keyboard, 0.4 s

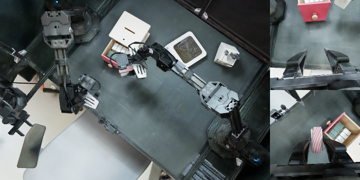R -37 1091 260, -51 84 -18, -26 5 97, 36. L -201 1137 181, 30 80 52, 85 2 -53, 56. Camera 1218, 0 99 15, 100 0 0

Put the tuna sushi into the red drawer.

R> a27 r13 w48 e26 x12
